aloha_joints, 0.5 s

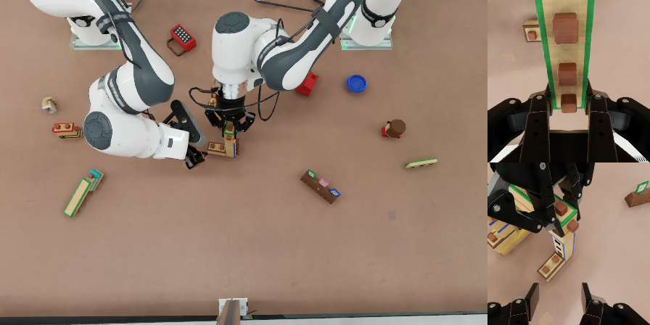R joints 28 31 1 -90 32 117 -107, 550 -92 189, -25 44 -87, 87 49 0, 52. L joints -31 31 -21 -95 29 133 125, 505 -5 183, 28 -4 -96, 21 98 2, 33. Camera 885 16 1050, -32 2 -95, 1 100 2
[-0.534, 0.539, -0.367, -1.655, 0.508, 2.330, 2.190, 0.37, 0.492, 0.542, 0.012, -1.567, 0.558, 2.047, -1.868, 0.59]

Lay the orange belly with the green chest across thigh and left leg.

[-0.511, 0.453, -0.394, -1.758, 0.475, 2.360, 2.191, 0.00, 0.492, 0.542, 0.012, -1.567, 0.558, 2.047, -1.868, 0.58]
